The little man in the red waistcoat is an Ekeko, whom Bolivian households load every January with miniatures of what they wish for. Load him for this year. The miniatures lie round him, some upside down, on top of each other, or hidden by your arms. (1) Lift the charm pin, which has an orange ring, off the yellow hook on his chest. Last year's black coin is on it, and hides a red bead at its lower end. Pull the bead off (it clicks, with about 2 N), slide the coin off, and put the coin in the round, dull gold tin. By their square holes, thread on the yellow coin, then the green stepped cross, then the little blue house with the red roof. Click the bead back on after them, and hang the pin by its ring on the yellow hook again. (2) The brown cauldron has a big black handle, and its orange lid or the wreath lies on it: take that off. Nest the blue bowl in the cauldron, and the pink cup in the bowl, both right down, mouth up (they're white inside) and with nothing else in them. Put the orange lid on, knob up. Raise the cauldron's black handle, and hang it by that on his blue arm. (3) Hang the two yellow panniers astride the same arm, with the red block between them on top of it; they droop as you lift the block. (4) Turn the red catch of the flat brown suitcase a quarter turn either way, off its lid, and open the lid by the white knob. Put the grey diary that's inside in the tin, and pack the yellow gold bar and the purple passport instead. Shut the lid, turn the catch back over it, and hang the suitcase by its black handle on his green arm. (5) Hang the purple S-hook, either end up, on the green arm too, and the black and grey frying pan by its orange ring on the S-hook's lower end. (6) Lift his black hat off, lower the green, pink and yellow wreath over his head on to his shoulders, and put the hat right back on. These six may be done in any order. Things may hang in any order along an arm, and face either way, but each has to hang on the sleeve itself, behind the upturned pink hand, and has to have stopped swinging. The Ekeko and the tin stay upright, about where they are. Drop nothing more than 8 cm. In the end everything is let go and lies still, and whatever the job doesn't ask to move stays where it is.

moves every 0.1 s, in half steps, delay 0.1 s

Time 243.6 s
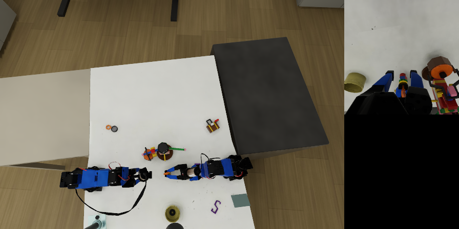C571 R486704256401512493493503600009 L460698256538592502501502400031

R487462499499500521491
R488466500498500518491
R488466500498500518491
R488466500500500519491
R487464499499500521491
R491474499498500515491
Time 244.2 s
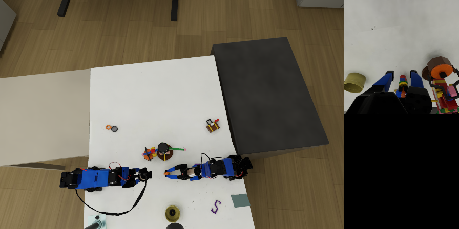C571 R486703256401510493493503600009 L460698256538592502501502400031

R496486500500500507491
R496490500
R498494499
R498496499
R498496499
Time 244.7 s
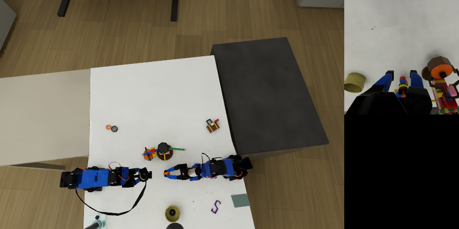C571 R486701256401507493493503600009 L460698256538592502501502400031

hold
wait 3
R499500516502506501491
R496498528502510504491
R497500531501512503491
R498502529502512501491
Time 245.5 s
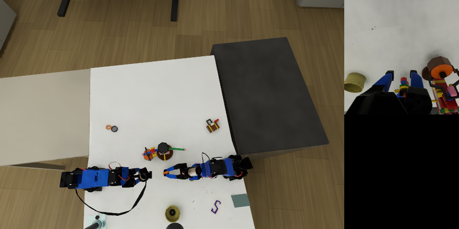C571 R485700258400504495495503600009 L460698256538592502501502400031

R499502525502510501491
R500502523503508499491
R501502522503508499491
R501504522503508499491
R501504522503508499491
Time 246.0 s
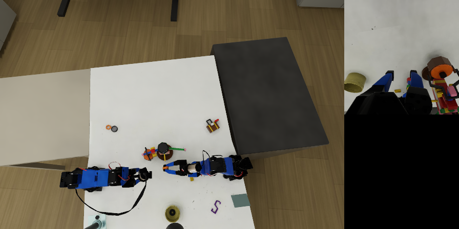C571 R485699263400503501501503600009 L460698256538592502501502400031

R499502516502506501491
R501502510
R500502507
R500504507
R500504507
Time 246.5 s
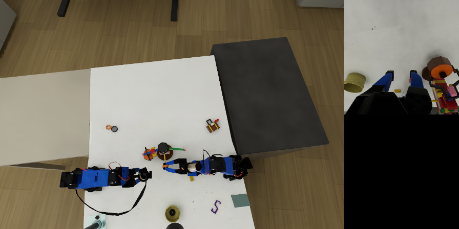C571 R484699264400502503503502600009 L460698256538592502501502400031

R502504508
R501502506
hold
hold
hold
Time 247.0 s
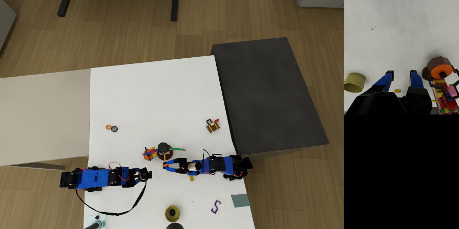C571 R485699265400502504504502600009 L460698256538592502501502400031

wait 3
R500502504501502498491
R498504511500504496491
R498506511
R498504503
hold
hold
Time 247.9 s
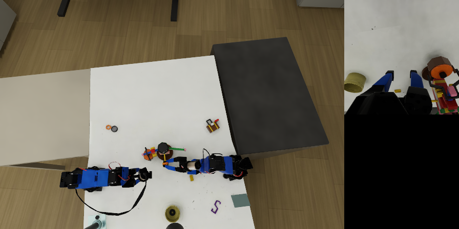C571 R484700267400503506506501600009 L460698256538592502501502400031

hold
hold
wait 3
R500498504498502499491
R499492509496504502491
R499494513496504502491
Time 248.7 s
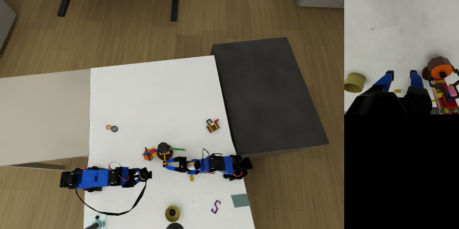C571 R484700267400504507507501600009 L460698256538592502501502400031

R498494515499506502491
R498494511
R498496511499504502491
R499502513498506499491
R500502512
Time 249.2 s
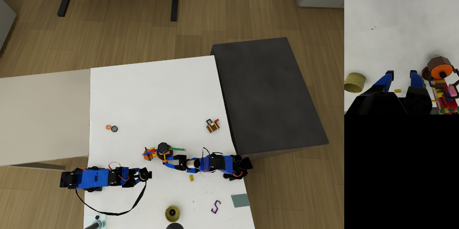C571 R484700270401504510510501599009 L460698256538592502501502400031

R500502507
hold
hold
hold
R499496509498502503491
R497496512500504504491
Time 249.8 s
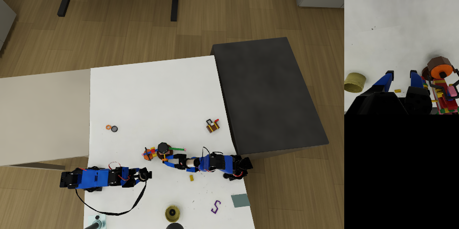C571 R484700271401504512512501599009 L460698256538592502501502400031

R497498508
R499504502
R499510502
R502510501
hold
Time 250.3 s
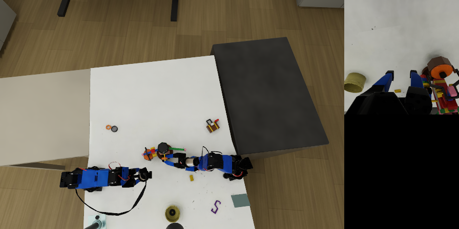C571 R483701272401502513514501599009 L460698256538592502501502400031

hold
hold
hold
R500500500500500500529
R500502500498500499529
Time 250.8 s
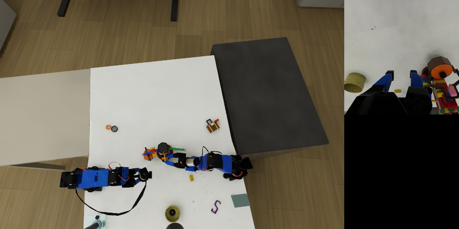C571 R483701272401502514514501599011 L460698256538592502501502400031

R500500500500500500523
R500500500500500500506
hold
hold
hold
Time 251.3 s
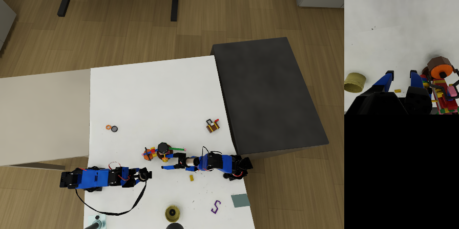C571 R483701272401502514514501599036 L460698256538592502501502400031

R519498500
R538498500499502497500
R547506489499498490500
R545502476498492492500
R536504457497484482500
R527504441496476472500
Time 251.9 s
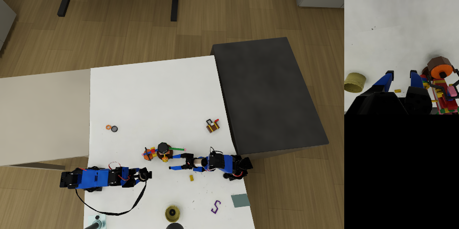C571 R492701271401507513513501599036 L460698256538592502501502400031

R522506438497474467500
R523508441497474467500
R524508442498474468500
R526508443501474468500
R523502444505474470500
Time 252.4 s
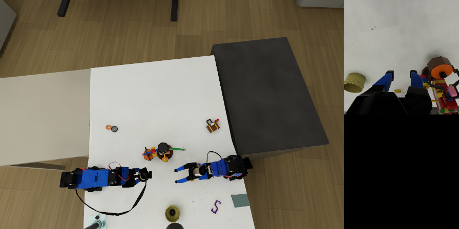C571 R497702256407534491492502600036 L460698256538592502501502400031

R523498441504472472500
R525498445505474473500
R529500450506474471500
R530500452508476472500
R531500453509476475500
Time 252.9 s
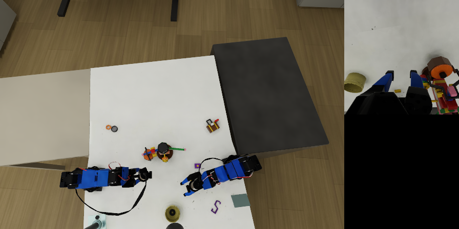C571 R504705242426562475470502595036 L460698256538592502501502400031

R535502458511476474500
R536502461511476474500
R538502462513476475500
R540504466514476473500
R542504467516476475500
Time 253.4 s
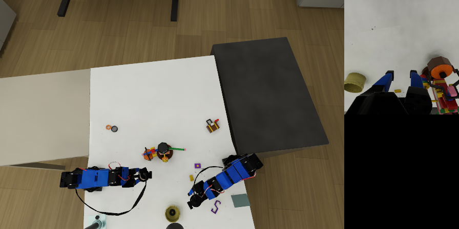C571 R512706232449581470451502587036 L460698256538592502501502400031

R542504467519476474500
R543502473520476475500
R545502474519476477500
R545502476521476478500
R543502480522476480500
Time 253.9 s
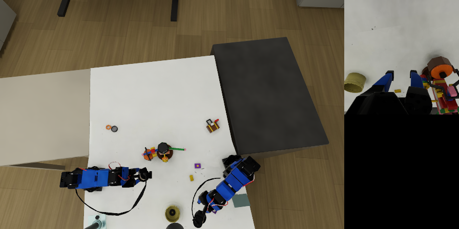C571 R523708224476594478434500575036 L460698256538592502501502400031

R526500485512486489500
R524500489511488490500
R531502488516484486500
R528502489515484488500
R516500493509492494500
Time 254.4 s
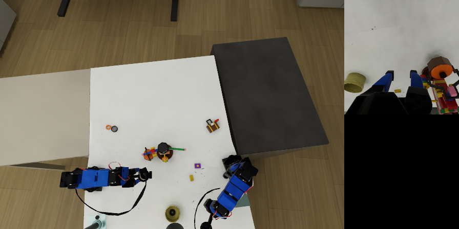C571 R531709221490599489424499565036 L460698256538592502501502400031

R516500493508492495500
R517502492509492494500
R519502493509490494500
R517500492509490494500
R517500492510490495500
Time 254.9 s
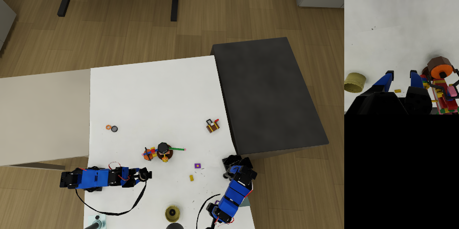C571 R534709219495600496420499560036 L460698256538592502501502400031

R516502493510492495500
R512500496504494498500
R507500500
R504500500
R504500500
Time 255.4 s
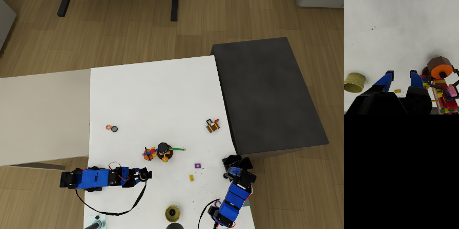C571 R536709218498600501418498557036 L460698256538592502501502400031

R506500499
R504500500
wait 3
R487500506500508500500
R475500513500516500500
R474500515500518500500
R485500509500512500500
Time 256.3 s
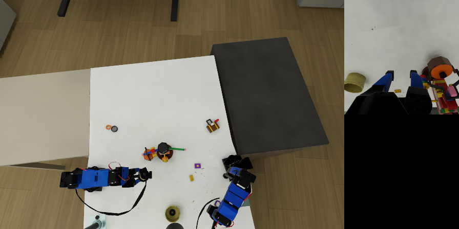C571 R534709219498600501420498560036 L460698256538592502501502400031

R487500506500508500500
R483500508501510498500
R484502511501512498500
R485502509501512498500
R485502509501512498500
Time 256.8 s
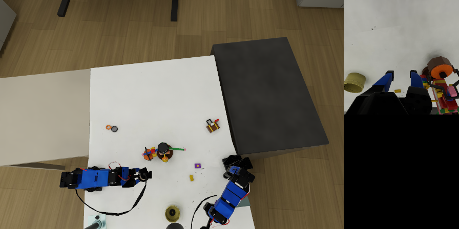C571 R531709221498600501425498566036 L460698256538592502501502400031

R485502509500512500500
R490500508501508498500
R493500503
R495500504
R497502505
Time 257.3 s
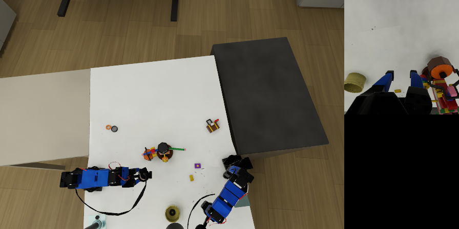C571 R529709222499600501428498569036 L460698256538592502501502400031

R498502503
R498500503
hold
hold
hold
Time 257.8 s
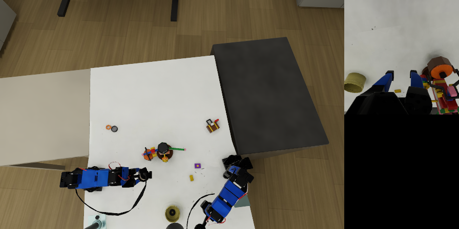C571 R528709222499600501428498570036 L460698256538592502501502400031

hold
R518504490500488500500
R538506481499476502500
R543506477499470502500
R539508479499470502500
R522518488499482502500
R510526499501494498500
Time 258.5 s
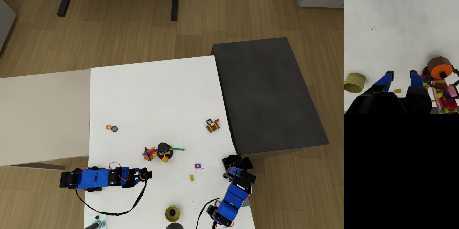C571 R535711218498600501419498558036 L460698256538592502501502400031

R504518500
R504518500
R504520498
R504520500
R504510498
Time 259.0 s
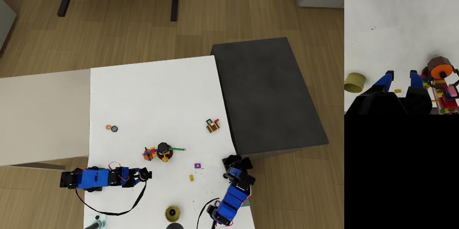C571 R536716218498600501418498557036 L460698256538592502501502400031

R504510498
R506514499
R506516499
R506514499
R506508499
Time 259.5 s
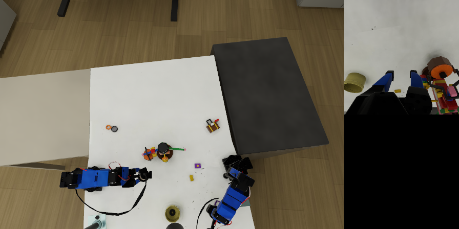C571 R536719218498600501418498557036 L460698256538592502501502400031

R504504498
R504502498
R504502498
R504500498
R504500498
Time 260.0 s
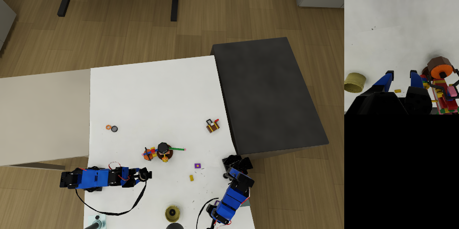C571 R536719218498600501418498557036 L460698256538592502501502400031

hold
hold
R501500498500498500491
R500500500500498500491
R501500498500498500483
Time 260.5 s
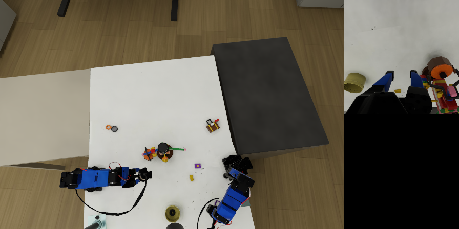C571 R536719218498600501417498556032 L460698256538592502501502400031

R498500499500500500483
R500500500500500500484
R500500500500500500486
R499502502500500500491
R500500500500500500491
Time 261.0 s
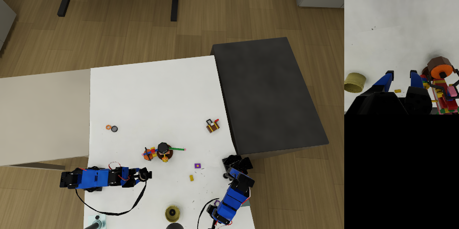C571 R536719218498600500417498556020 L460698256538592502501502400031

R500500500500500500491
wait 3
R499486497
R496472495497500501490
R495460497496502502490
R491454499496504502490
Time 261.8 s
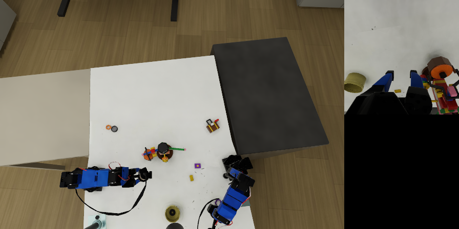C571 R537717219499600503417498556020 L460698256538592502501502400031

R494464499
R495474497
R497484498
R498492499
R497496501
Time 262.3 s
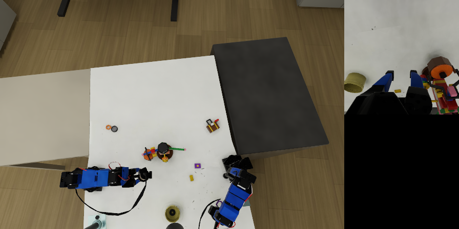C571 R537711218499600502417498556020 L460698256538592502501502400031

R497496501
R497496501
R496496500
hold
hold
hold
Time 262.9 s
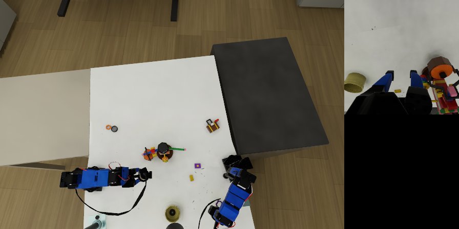C571 R536711218499600502417498556020 L460698256538592502501502400031

L495500530507502507517
L493502561514506511517
L490506576513502513511
L495500546508500505500
L485502543506500509500
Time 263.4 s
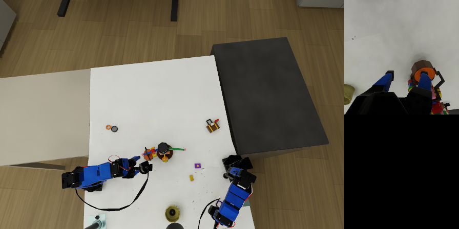C571 R536711218499600502417498556020 L458700266531595508497510401047

L476502561508502514500
L473504570508500514500
L483502543505500508500
L476502539502500508500
L463504555503504514500
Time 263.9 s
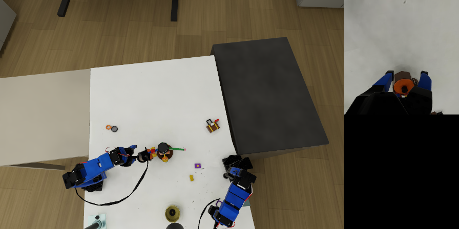C571 R536711218499600502417498556020 L453701278522597513492515401047

L457504562500502514500
L474502538499500509500
L470502533499500509500
L452504543497504512500
L442506551495500511500
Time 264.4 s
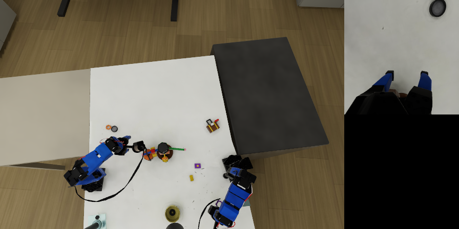C571 R536711218499600502417498556020 L442702291510599511485513402047

L467502531499500506500
L467502531497500505500
L452504543493502507500
L445506546493498507500
L465504530495498504500
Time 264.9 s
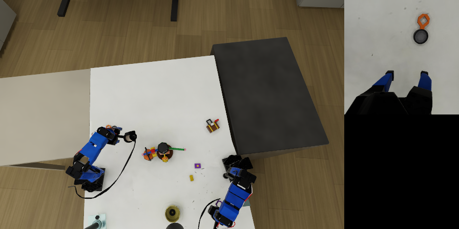C571 R536711218499600502417498556020 L432703299504600507481508402047

L471504527496500502500
L474502531496502502500
L475502529496500502500
L481502523
L482502517497500501500
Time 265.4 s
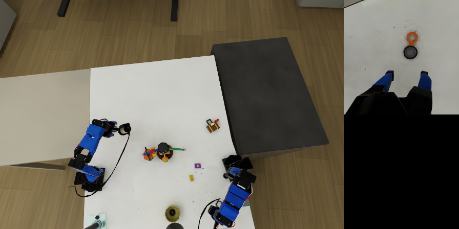C571 R536711218499600502417498556020 L426704306502600504479504402047

L484502514
L486502515497500501500
L487500513
L489500514
L487500513497500501500
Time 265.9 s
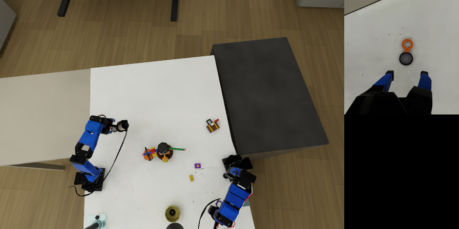C571 R536711218499600502417498556020 L423705309501600502478502403047

L490502508
L494500506
L496498502
L496498502
L496500502
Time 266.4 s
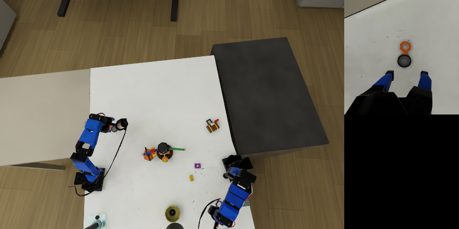C571 R536711218499600502417498556020 L422705311501600500477501403047

L496500502
L496500502
hold
hold
hold
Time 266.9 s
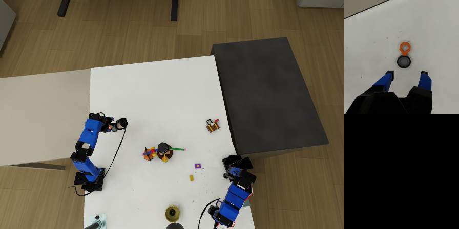C571 R536711218499600502417498556020 L422705311501600501478501402047

hold
L498522499
L498540499500504500500
L499534494
L500528496
L500530500502502501500
L499530497
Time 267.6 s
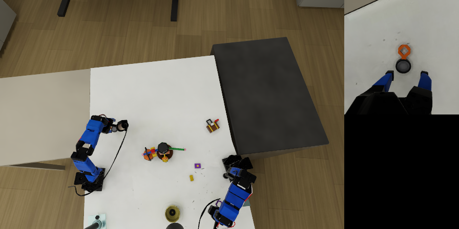C571 R536711218499600502417498556020 L421712311501600502476502403047

L500524496
L499514497
L499512497
L501516498
L499518497
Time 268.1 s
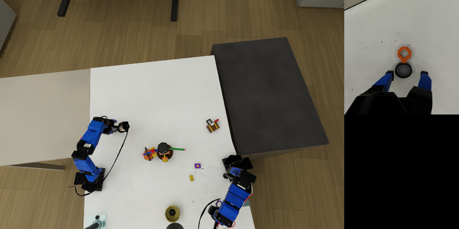C571 R536711218499600502417498556020 L421716311501600502476502403047

L499518497
L499516497
L500510496
L501504498
L501504498
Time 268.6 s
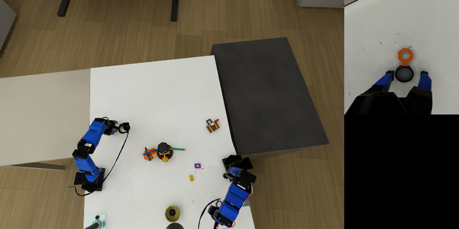C571 R536711218499600502417498556020 L421718311501600501475501403047

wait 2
L500502500500500500491
L501502498500500500491
L501502498500500500483
L500500500500500500483
L500500500500502500483
